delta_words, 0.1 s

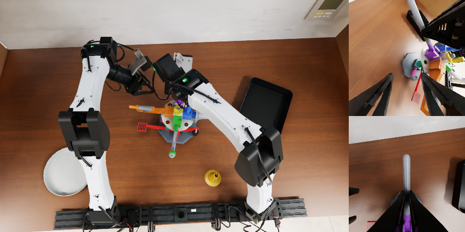R 26 715 408, 6 82 57, 99 0 -11, 11. L -92 735 405, 75 66 -2, 37 -44 -82, 55. Camera 903, 0 93 37, 100 0 0

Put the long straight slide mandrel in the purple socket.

R left 5 down 7 away 5 tipnear 3 ccw 1 tipleft 1 close 11 L right 0 tipaway 0 open 1
